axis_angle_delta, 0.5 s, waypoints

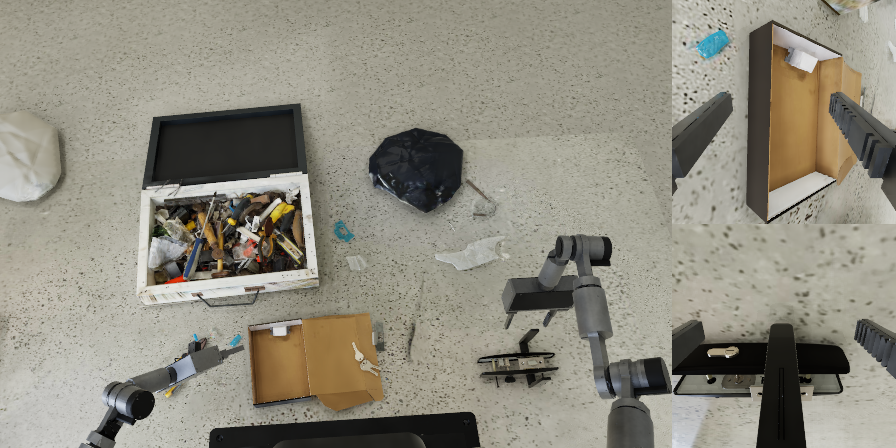R 407 -474 78, -23 1 -97, 1 -100 -1, 91. L 368 261 100, 41 -60 -69, 9 -73 68, 60. Camera 15 8 1428, 46 -1 -89, -5 -100 -1

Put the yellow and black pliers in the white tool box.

right position: 0.0 0.0 0.0; rotation: -0.91 0.34 0.22 0.8; gripper: 9.2
left position: -0.8 8.4 -3.8; rotation: 0.72 -0.34 -0.60 35.2; gripper: 6.0
